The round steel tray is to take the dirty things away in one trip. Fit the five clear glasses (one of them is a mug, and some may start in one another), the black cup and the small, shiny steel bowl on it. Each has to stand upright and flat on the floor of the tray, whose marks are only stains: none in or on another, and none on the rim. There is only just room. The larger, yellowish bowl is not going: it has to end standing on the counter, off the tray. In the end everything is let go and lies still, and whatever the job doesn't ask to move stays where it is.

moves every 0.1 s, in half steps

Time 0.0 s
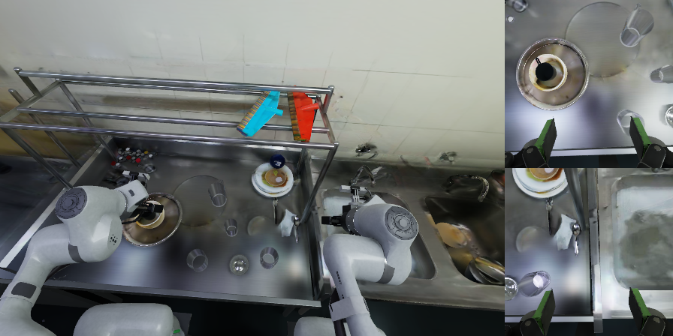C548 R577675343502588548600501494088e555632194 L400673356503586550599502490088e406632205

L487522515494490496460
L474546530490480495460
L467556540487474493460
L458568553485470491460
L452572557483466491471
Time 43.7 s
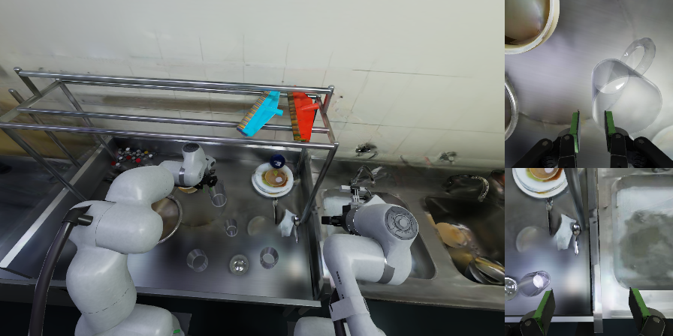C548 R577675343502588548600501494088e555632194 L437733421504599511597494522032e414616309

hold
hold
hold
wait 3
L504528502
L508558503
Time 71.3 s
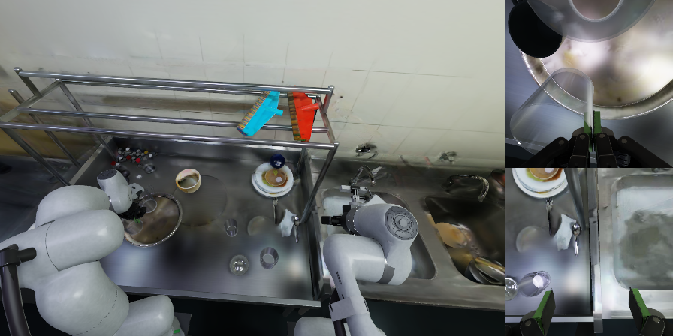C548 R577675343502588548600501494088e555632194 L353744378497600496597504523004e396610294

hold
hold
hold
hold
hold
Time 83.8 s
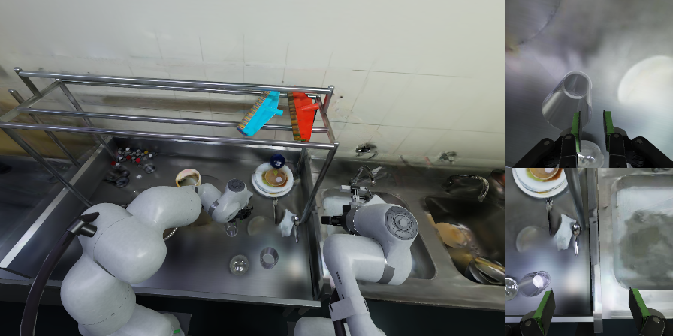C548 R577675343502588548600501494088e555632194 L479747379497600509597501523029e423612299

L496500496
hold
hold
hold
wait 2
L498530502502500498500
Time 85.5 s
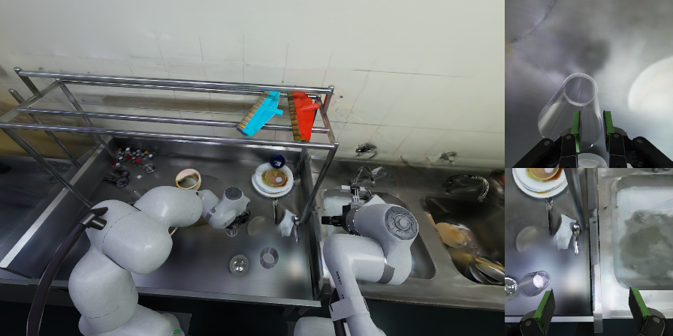C548 R577675343502588548600501494088e555632194 L477756378497599510597500523029e424615303

L511516511500500500471
L513516511500500500471
L513514511500500500473
L511512509498500500489
L504512506498500500493
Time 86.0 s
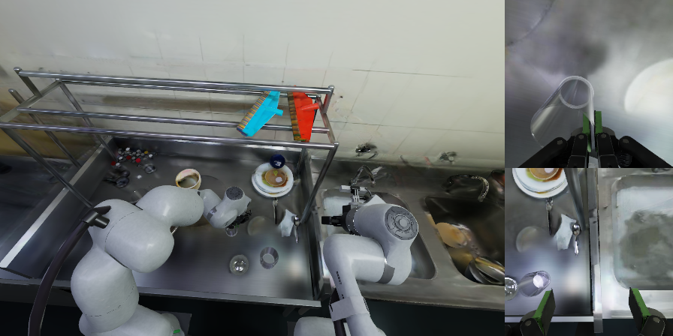C548 R577675343502588548600501494088e555632194 L478757379497599511597500523007e425615304

L502512502498500500493
L500512500498500500493
L498512498
L498512498
L498512498
L498512498
L500480496
L499450492
L470446496
L438446498
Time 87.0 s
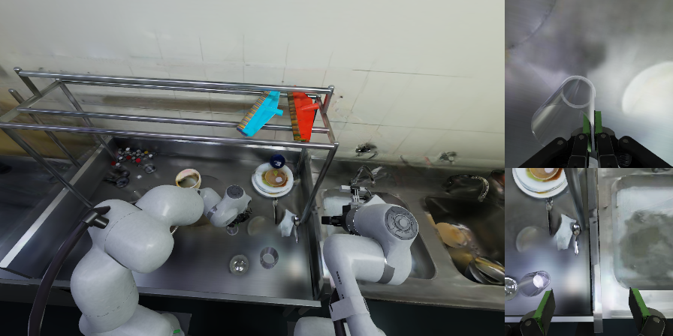C548 R577675343502588548600501494088e555632194 L478755381497599511597500523006e424615304

L410450496
L417458492
L409462486
L409464484
L401462485
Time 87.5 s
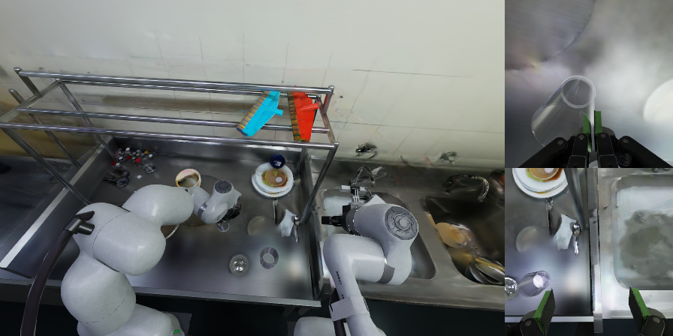C548 R577675343502588548600501494088e555632194 L464752384496599511597501523006e420613301

L421464483
L417464486
L415464486
L405464487
L425466485
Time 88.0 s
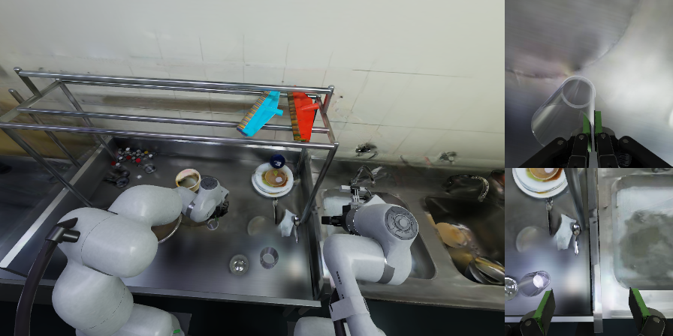C548 R577675343502588548600501494088e555632194 L449750386496599510597502523006e416611298

L421466485
L419466488
L409464490
L427466487
L425466487
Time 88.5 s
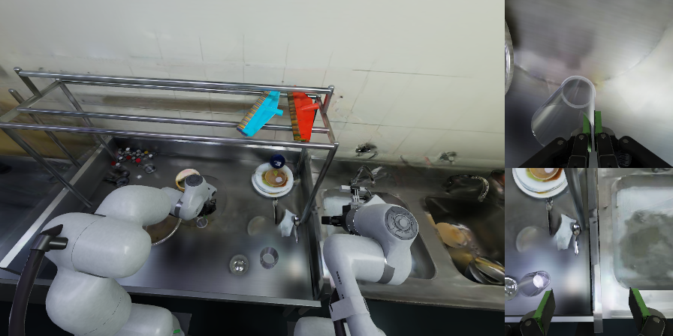C548 R577675343502588548600501494088e555632194 L436749388495599509597502523006e413609295

L423466487
L413466488
L431468487
L427470485
L425470485
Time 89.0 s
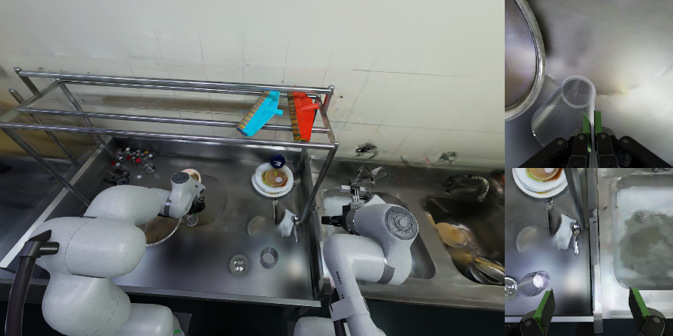C548 R577675343502588548600501494088e555632194 L421747390495599510597502523006e410609294

L415468488
L433470485
L431470487
L429472489
L419472492
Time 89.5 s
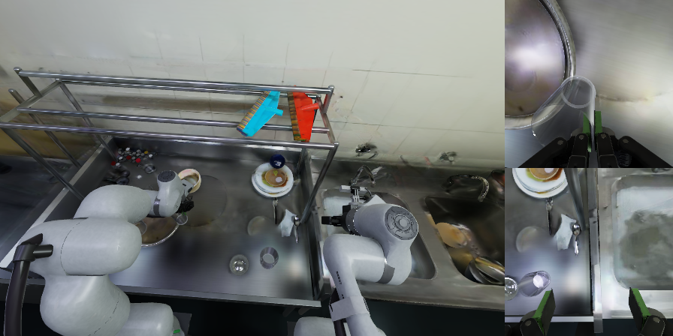C548 R577675343502588548600501494088e555632194 L408746391495599510597503523006e408609294

L437472492
L434472497
L432474499
L420476504500500494494
L440478500
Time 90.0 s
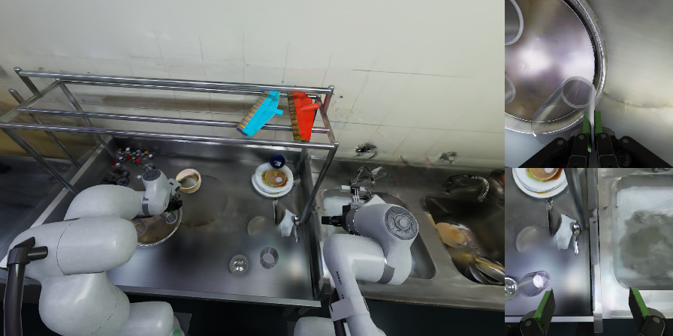C548 R577675343502588548600501494088e555632194 L394745392495599510597503523006e405609293

L436484502500500494494
L434490505498502494494
L428492507497502492494
L440494506497502492494
L446494506497502492494
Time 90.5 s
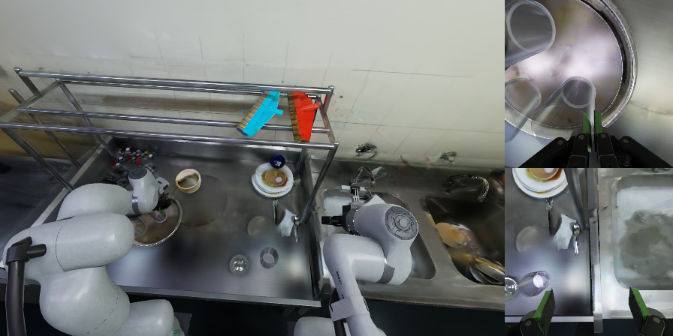C548 R577675343502588548600501494088e555632194 L378744393494599510597503524006e402609295

L456492505497502492494
L464492504499502492494
L468490504499502492494
L474490502499502492494
L480490501499500492494
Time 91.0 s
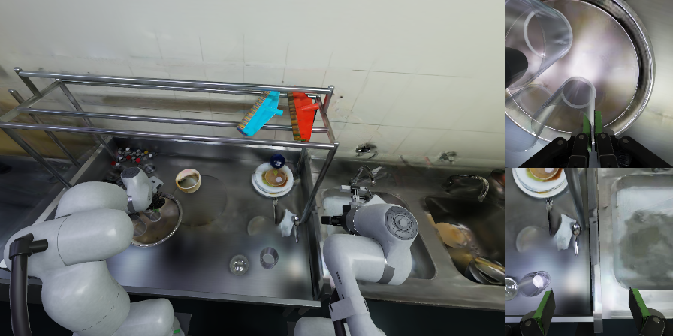C548 R577675343502588548600501494088e555632194 L371745395494599510597503523006e400611298

L484490501499500492494
L486488501499502492494
L486488499499502492494
L486488499499502492494
L490488499499502492494
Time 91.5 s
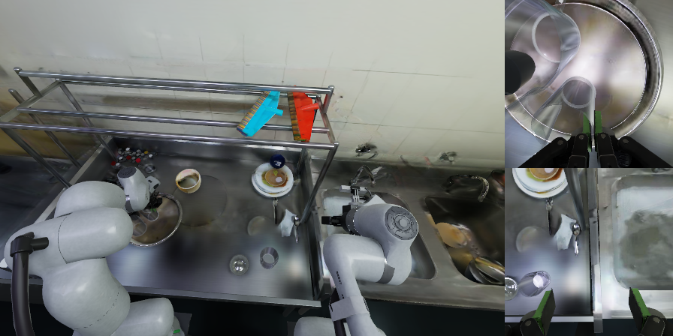C548 R577675343502588548600501494088e555632194 L367745395494599510597503523006e399611299

L496488496499502492494
L502488496499500492494
L504488496499500492494
L506488496499500492494
L506488496499500492494
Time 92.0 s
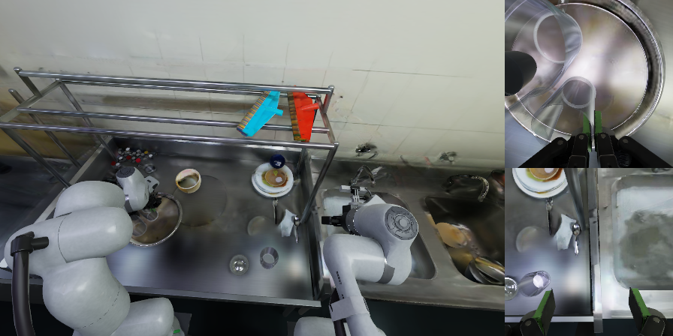C548 R577675343502588548600501494088e555632194 L366745395495599510597502524006e399611299

L504488496500502494494
L504490498
L506490498
L506492498
L506494496
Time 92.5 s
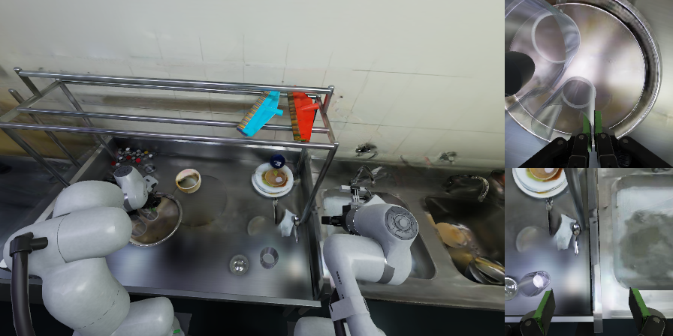C548 R577675343502588548600501494088e555632194 L367744396497599510597500523006e398611299

L504494496
L502494496
L502496494
L502500494
L502502494
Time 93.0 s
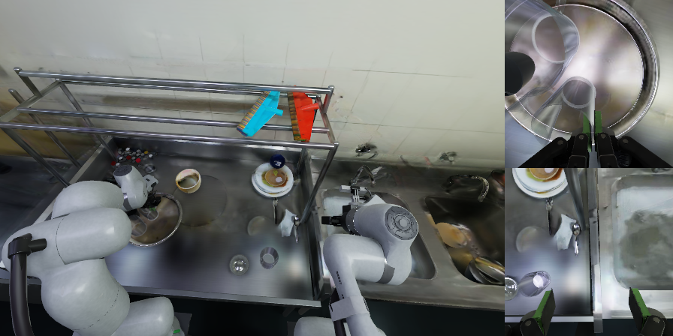C548 R577675343502588548600501494088e555632194 L367743396497599510597500523006e398611298

L502504494
L500502496
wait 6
L496506502
L492512505500500504494
L490516505
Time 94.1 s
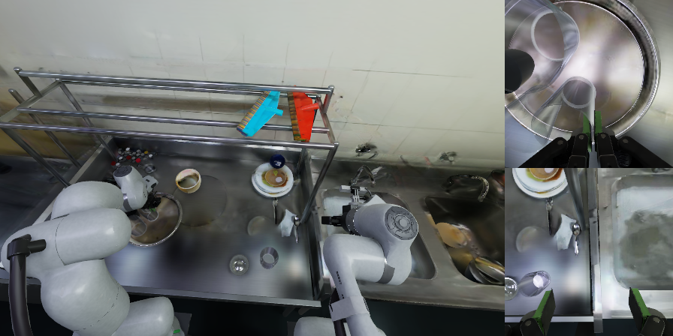C548 R577675343502588548600501494088e555632194 L367744395498599510597500523006e398611298

L486520507501498508494
L484524507499498508494
L485528509499498508494
L485532509499498508494
L487536511499498508494
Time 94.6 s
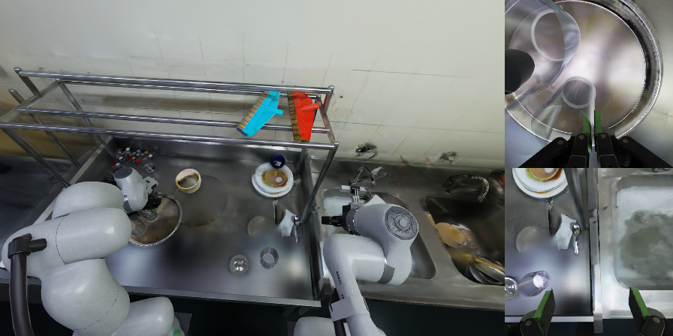C548 R577675343502588548600501494088e555632194 L367745394497599510597501523006e398611298

L487538511498498506494
L489538513498498506494
L489538513498498506494
L489538513498498506494
L489538513498498506494
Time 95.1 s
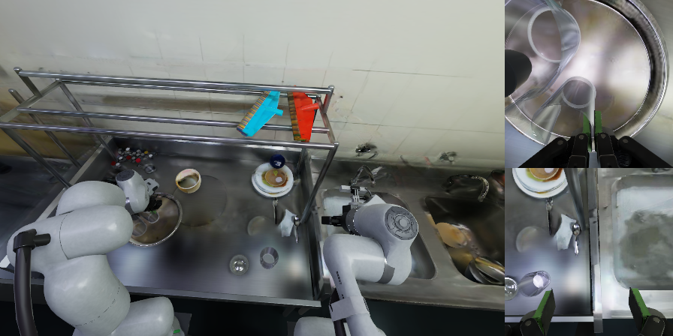C548 R577675343502588548600501494088e555632194 L366749395496599510597501523006e398612301

L489532513498498506494
L491530513498498506494
L491528515498498506494
L491526515498498506494
L491524515498498506494
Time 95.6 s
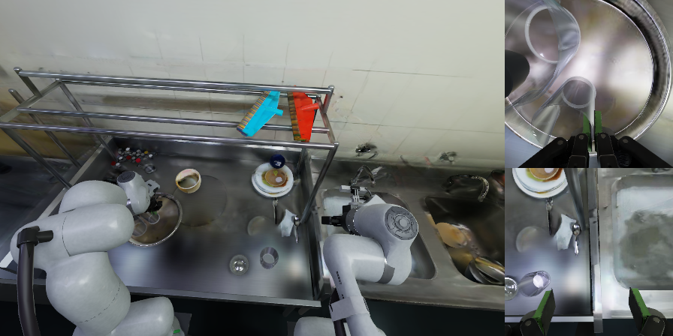C548 R577675343502588548600501494088e555632194 L366751395496599510597501523006e397613302

L491522515
L491520515
L491518515
L493516515
L493512513
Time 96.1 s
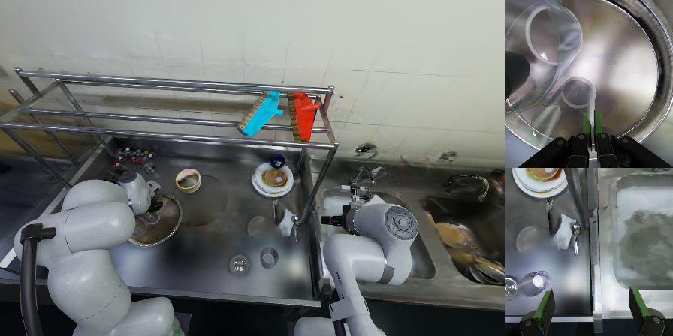C548 R577675343502588548600501494088e555632194 L366753395495599510597503524006e397614304

L497506510
L498500506
hold
hold
L500498494
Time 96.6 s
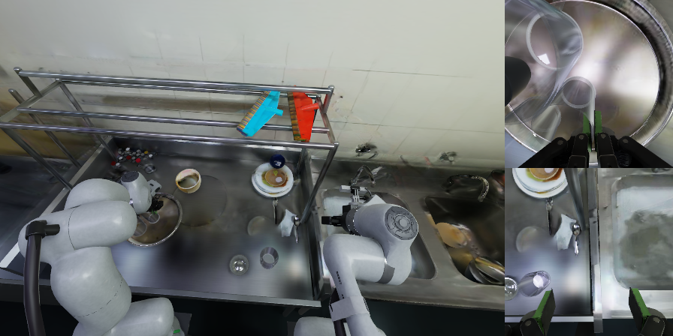C548 R577675343502588548600501494088e555632194 L365754397493599510597504524006e397615306

L500498496
L502498496
L502498496
L502498496
L502498496
L502498496
L502498496
L502498496
L502498496
L502498496
L502498496
L502498496
L502498496
L502498496
L502498496
L502498496500502500514
L502498496500502500513
L502498498500502500513
hold
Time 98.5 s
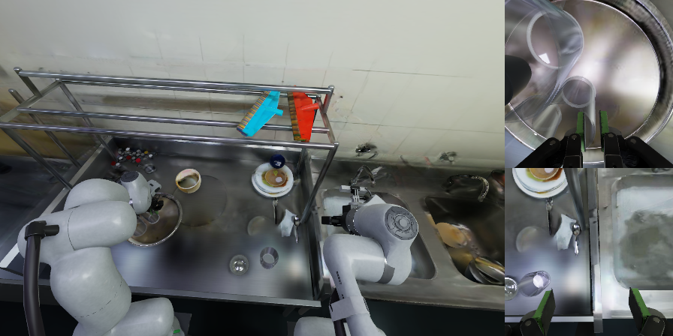C548 R577675343502588548600501494088e555632194 L365754397493599510597504524019e397615306

hold
hold
hold
hold
hold
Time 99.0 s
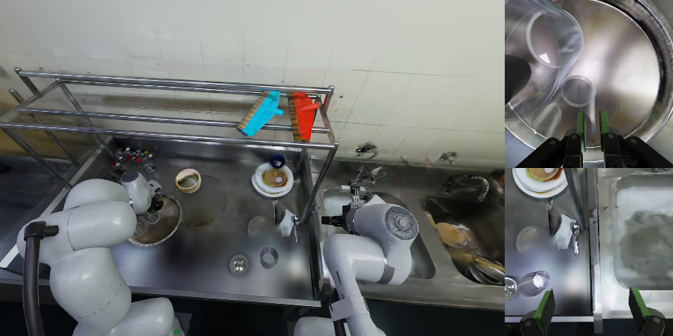C548 R577675343502588548600501494088e555632194 L365754396493599510597504523019e397614305

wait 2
L502452496
L503404492
L533406482500498500511
L560424474502498500511
L586458466502498500510
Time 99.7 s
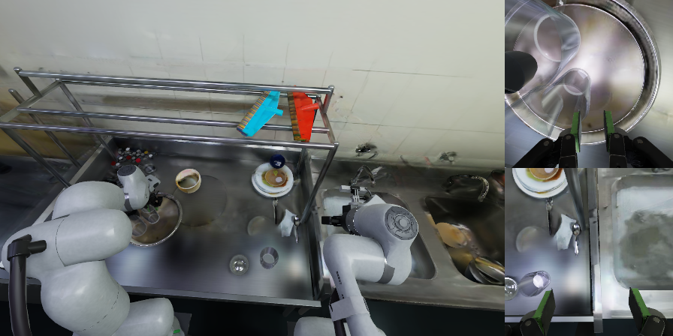C548 R577675343502588548600501494088e555632194 L369742395494599510598504522030e400610296

L578488469
L580500466
L578500470
L584498470
L571494479
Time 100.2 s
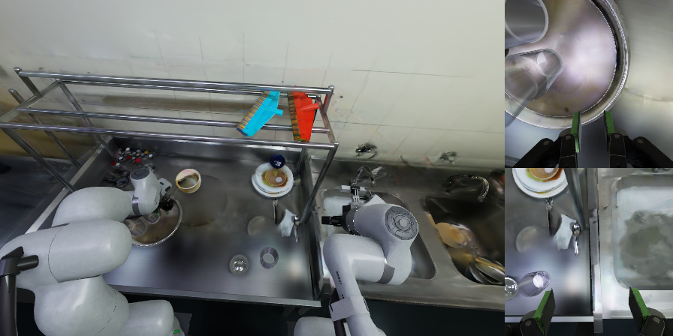C548 R577675343502588548600501494088e555632194 L385742388494599508598504521030e404607290

L573492479
L575490477504494500500
L584490474504494500500
L571492479504496500500
L573492479
